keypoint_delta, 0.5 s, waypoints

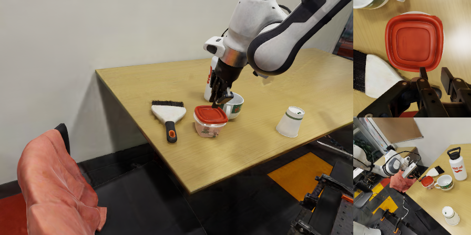R 174 375 701, -8 97 22, 23 23 -95, 25. Camera 534, 7 54 84, 99 -12 0

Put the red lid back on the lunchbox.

R504495496503503492502500501
